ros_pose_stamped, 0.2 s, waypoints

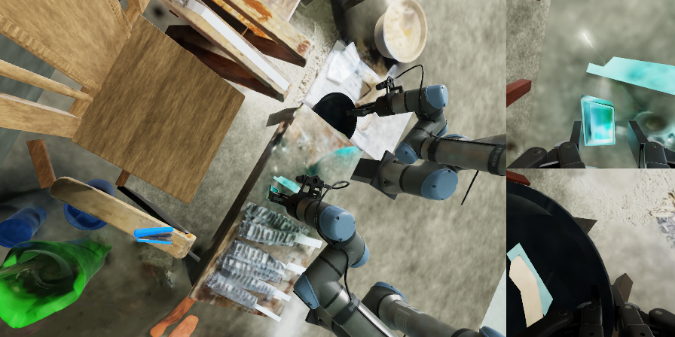R 293 -444 429, 22 26 -94, -62 -70 -35, 12. L 478 -8 518, 0 0 -100, -98 -18 0, 44. Camera 967 3 1313, -41 -6 -91, -80 -45 39
right_pose: {position: {x: 0.2931, y: -0.4441, z: 0.4290}, orientation: {x: -0.921, y: 0.348, z: -0.059, w: 0.166}}
right_gripper: {position: 0.0124}
left_pose: {position: {x: 0.4779, y: -0.0084, z: 0.5185}, orientation: {x: 0.770, y: -0.639, z: -0.001, w: 0.000}}
left_gripper: {position: 0.0437}

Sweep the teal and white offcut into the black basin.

right_pose: {position: {x: 0.2931, y: -0.4438, z: 0.4290}, orientation: {x: -0.921, y: 0.348, z: -0.059, w: 0.165}}
right_gripper: {position: 0.0001}
left_pose: {position: {x: 0.4212, y: -0.0292, z: 0.5090}, orientation: {x: 0.678, y: -0.735, z: -0.002, w: 0.000}}
left_gripper: {position: 0.0441}
